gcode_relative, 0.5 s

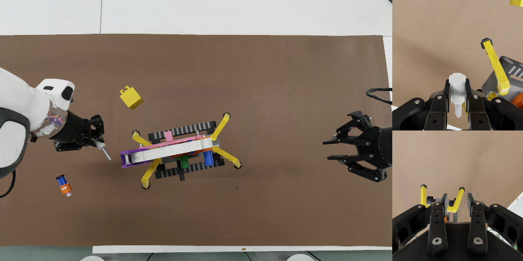R 470 -330 262, -3 33 -94, -97 -24 -6, 35. L 500 285 166, -21 -13 -97, 55 -83 0, 20. Camera 462 0 748, 11 0 -99, 0 -100 0

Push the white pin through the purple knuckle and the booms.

T2 G91 G1 X46.8 Y-80.7 Z63.1 A-0.2 B-1.8 C-13.7 S0.1
